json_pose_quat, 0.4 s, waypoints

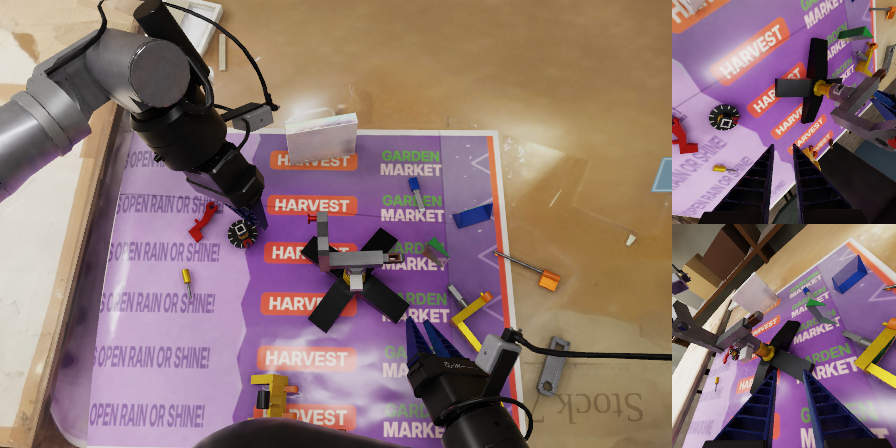R 309 -91 86, 80 45 -40, 15 -79 -59, 32. L 395 162 132, -17 -45 -88, -30 -83 48, 23. Camera 153 -4 862, 34 7 -94, 21 -98 0
{"right": {"position": [0.309, -0.091, 0.086], "rotation": [0.312, -0.833, 0.078, -0.451], "gripper": 0.032}, "left": {"position": [0.395, 0.162, 0.132], "rotation": [0.242, 0.954, -0.170, -0.045], "gripper": 0.023}}

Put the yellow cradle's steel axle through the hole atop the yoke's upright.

{"right": {"position": [0.304, -0.127, 0.088], "rotation": [0.176, -0.887, -0.079, -0.419]}, "left": {"rotation": [0.242, 0.954, -0.170, -0.044], "gripper": 0.024}}
